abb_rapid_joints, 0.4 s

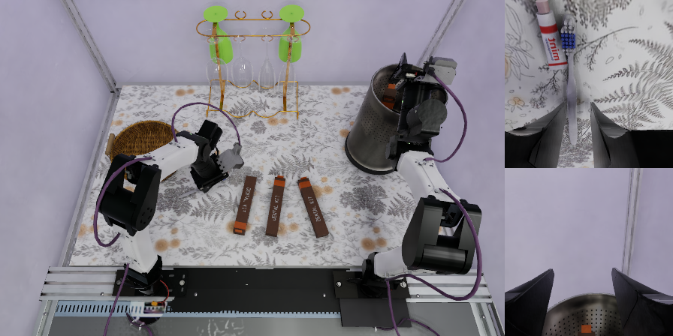R joints -8 83 55 54 3 -2, 460 -380 398, 88 -18 45, -20 -98 1, 61. L joints -24 105 68 -45 8 40, 298 175 18, 8 -17 -98, -90 -44 1, 25. Camera -171 14 943, 50 1 -86, 1 -100 -1
T_ROB_R: MoveAbsJ [-8.4,83.1,55.3,54.4,3.2,-1.6], vmax, fine, tool0;
T_ROB_R: g_MoveTo 61.1;
T_ROB_L: MoveAbsJ [-23.8,104.6,67.6,-45.1,8.4,39.9], vmax, fine, tool0;
T_ROB_L: g_MoveTo 25.0;

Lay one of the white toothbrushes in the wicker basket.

T_ROB_R: g_MoveTo 62.1;
T_ROB_L: MoveAbsJ [-23.7,106.9,69.8,-45.0,9.0,40.4], vmax, fine, tool0;
T_ROB_L: g_MoveTo 25.2;
